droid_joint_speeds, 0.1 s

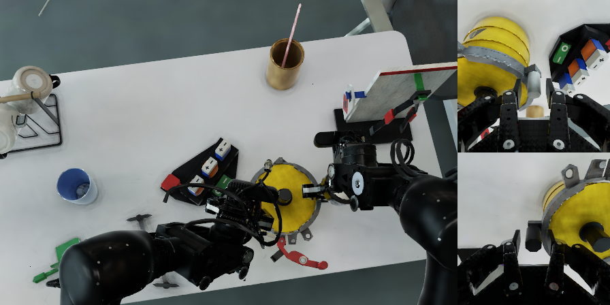R joints 116 -12 -68 87 4 24 -13, 355 -224 164, 7 0 -100, 8 100 0, 43. L joints -109 -11 33 -85 12 2 34, 359 -40 164, 38 -18 -91, 43 90 0, 35. Camera 184 16 1219, 27 -4 -96, -14 -99 0

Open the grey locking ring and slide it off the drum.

[0.00, 0.00, 0.00, 0.00, 0.00, 0.00, 0.00, 1.00, 0.00, 0.00, 0.00, 0.00, 0.00, 0.00, 0.00, 1.00]
